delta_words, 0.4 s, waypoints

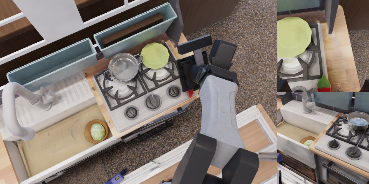R 173 727 230, -19 86 48, 94 1 35, 48. Camera 746, 1 97 25, 100 -1 0

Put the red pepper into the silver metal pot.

R right 0 tipaway 0 close 48
